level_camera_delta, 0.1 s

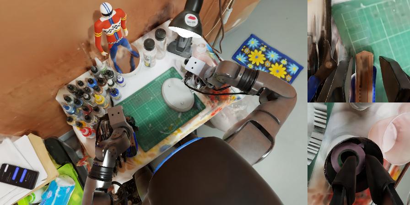R 186 692 284, -8 93 37, 51 -28 82, 11. L -99 715 119, 1 84 54, 95 -18 26, 31. Camera 739, 0 97 25, 100 0 0

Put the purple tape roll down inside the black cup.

R502510502501501500489 L499503499500500500500
